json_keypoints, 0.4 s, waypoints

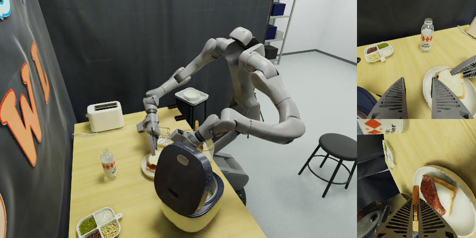R 541 114 95, 18 85 -50, -45 -38 -81, 9. L 534 260 157, 68 -24 -70, -34 -94 0, 67. Camera 722 1017 953, -28 -78 -56, -94 34 0
{"right": {"points": [518.8, 12.3, 154.6, 547.3, 119.6, 106.8, 534.1, 108.6, 83.1]}, "left": {"points": [453.2, 289.5, 240.8, 519.6, 219.4, 157.3, 549.0, 301.5, 157.3]}}

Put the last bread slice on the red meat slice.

{"right": {"points": [521.7, 14.1, 149.3, 550.1, 121.3, 101.3, 537.5, 110.6, 78.4]}, "left": {"points": [453.0, 289.3, 240.6, 519.3, 219.2, 157.0, 548.9, 301.2, 157.1]}}
